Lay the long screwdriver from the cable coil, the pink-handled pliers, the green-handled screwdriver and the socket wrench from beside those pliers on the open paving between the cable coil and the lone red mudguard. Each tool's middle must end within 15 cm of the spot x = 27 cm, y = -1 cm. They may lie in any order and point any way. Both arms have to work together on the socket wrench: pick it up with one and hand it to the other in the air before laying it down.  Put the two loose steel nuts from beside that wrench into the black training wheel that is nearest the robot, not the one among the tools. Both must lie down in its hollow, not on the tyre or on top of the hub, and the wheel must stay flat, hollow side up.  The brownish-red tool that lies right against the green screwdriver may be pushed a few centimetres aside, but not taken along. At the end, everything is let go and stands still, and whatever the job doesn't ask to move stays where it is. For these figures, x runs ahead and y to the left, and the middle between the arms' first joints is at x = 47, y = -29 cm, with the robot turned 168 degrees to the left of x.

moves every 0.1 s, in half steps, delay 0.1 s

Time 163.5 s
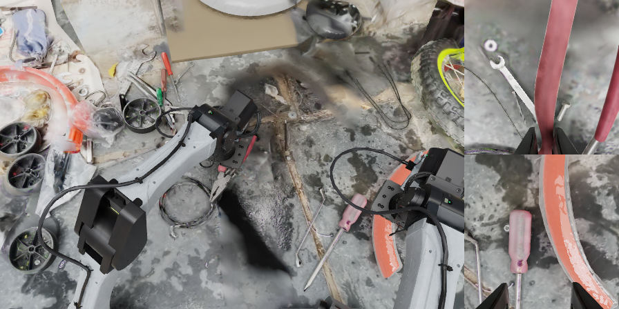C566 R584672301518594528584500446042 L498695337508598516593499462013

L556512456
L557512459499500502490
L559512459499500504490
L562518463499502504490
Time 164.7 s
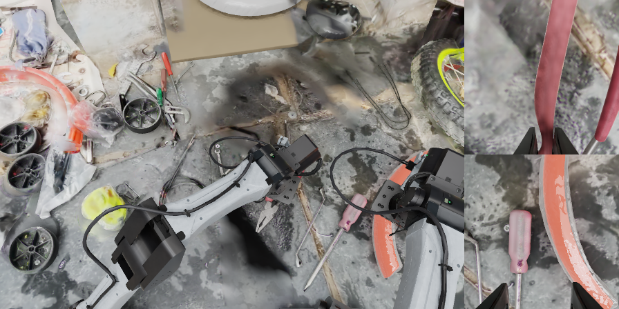C566 R584672301518594528584500446042 L526698320514597518589495455013

L475590487490498517490
L477574487490498516490
L482566491493498514490
L482564491493500514515
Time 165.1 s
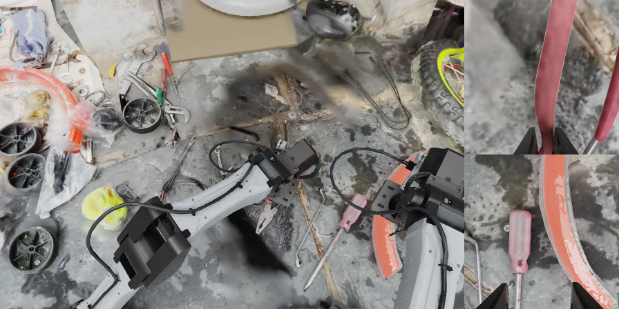C566 R584672301518594528584500446042 L527703320514597518590496456013

L482564491493500514515
L482558491493500513512
L484552492494500511500
L484540490495500509500
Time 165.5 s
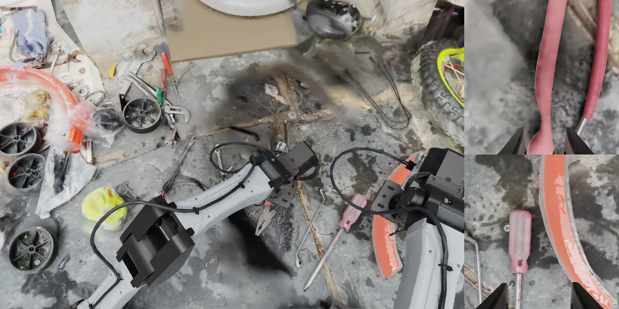C566 R584672301518594528584500446042 L526707320511598517590497456027

L491522495496500505500
L496482499
L500454500
L496428501
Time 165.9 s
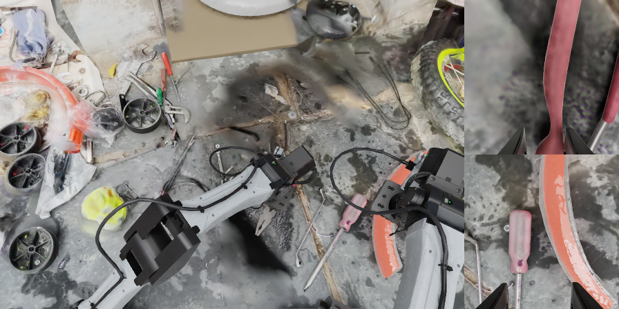C566 R584672301518594528584500446042 L524711318507599514590500457027

L495406502504502495500
L475410498505506493500
L459410496507510487500
L440422489506514489513
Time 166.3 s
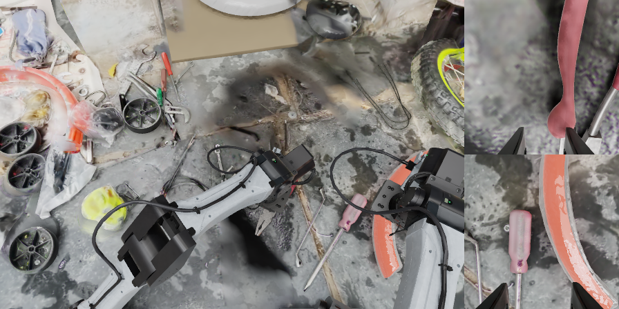C566 R584672301518594528584500446042 L519706315502599511590503455027

L428442487503514491513
L423462485500514494506
L422470481498516495500
L427468478498518493500
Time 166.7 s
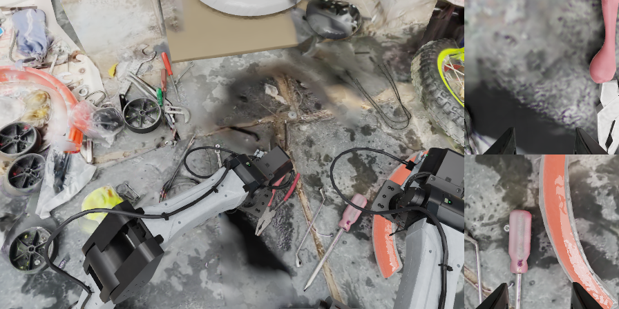C566 R584672301518594528584500446042 L509702312503599512587503451039

L431466480499518491500
L457464489501514490500
L463466491501512490500
L465472490501512490500
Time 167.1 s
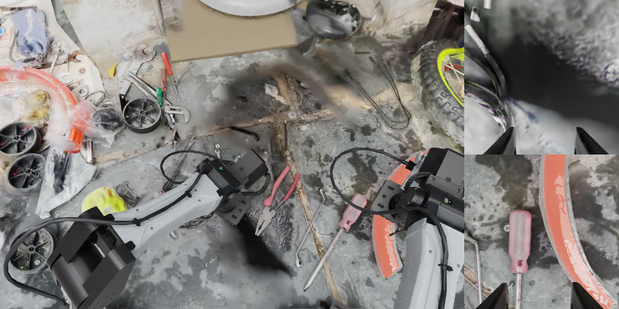C566 R584672301518594528584500446042 L496702308503600509584503446039

L460472488501512492500
L470470494501510492500
L478470496501508490500
L482472496501508490500
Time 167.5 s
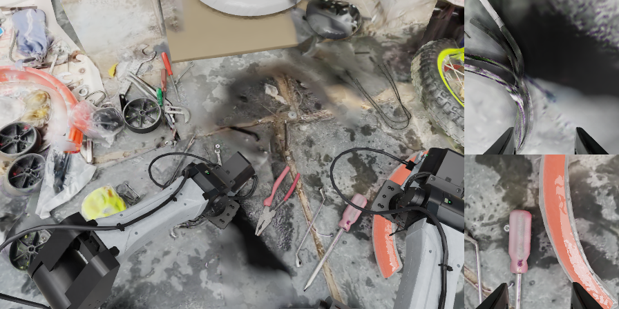C566 R584672301518594528584500446042 L489702306502600508581503442039

L484474497501506490500
L487472500501506490500
L487474500501506490500
L485474499503504491500
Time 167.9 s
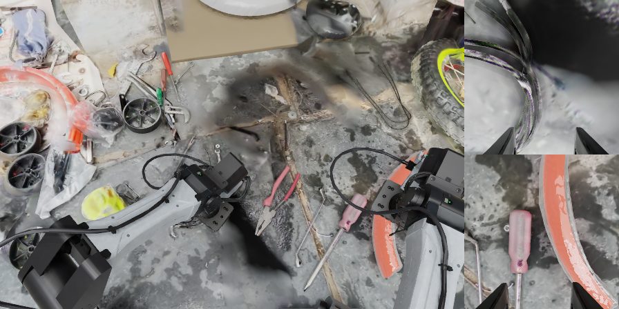C566 R584672301518594528584500446042 L486702305502600507580502440039

L486474497503504491500
L494472500503504491500
L499474504503504491500
L501474504503502491500
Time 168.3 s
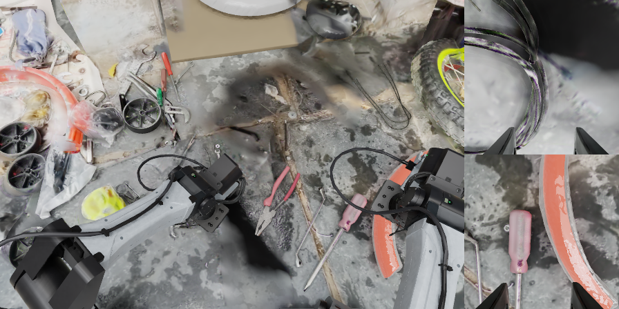C566 R584672301518594528584500446042 L484701304502600507579502439039

L501474504503502491500
L501476504503500491500
L501476504501500490500
L503478503501500492500
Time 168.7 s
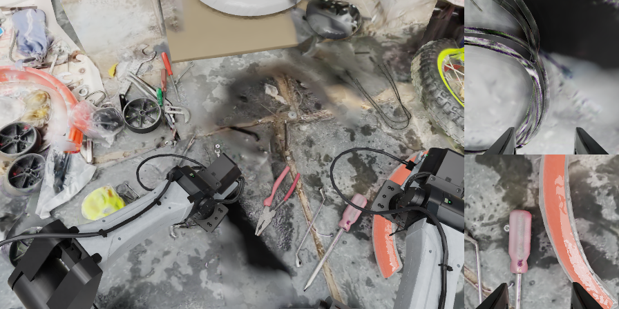C566 R584672301518594528584500446042 L483700304503600507579502439039

L504488501
L503494499
hold
hold
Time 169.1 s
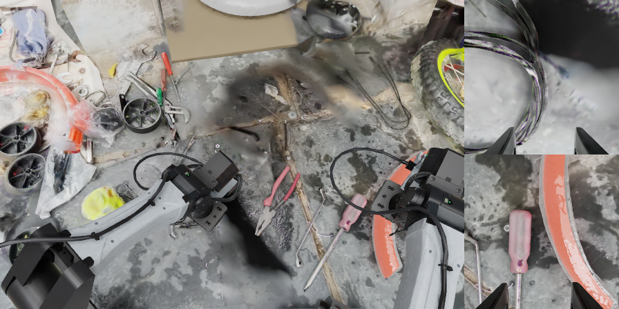C566 R584672301518594528584500446042 L484699304506600508579500439039

hold
hold
hold
hold
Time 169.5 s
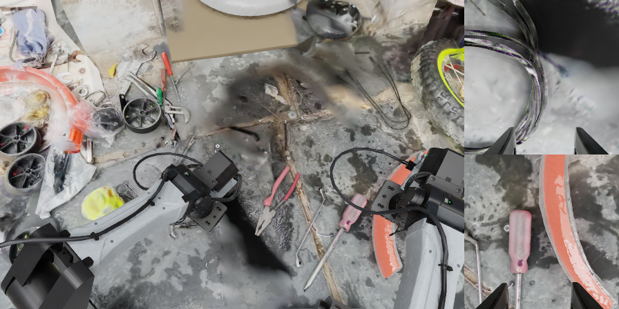C566 R584672301518594528584500446042 L484699304506600507579499439039

hold
L504522512
L507546522499500502500
L507566517496500505500
L499584504490502509500
L496574499491502507500
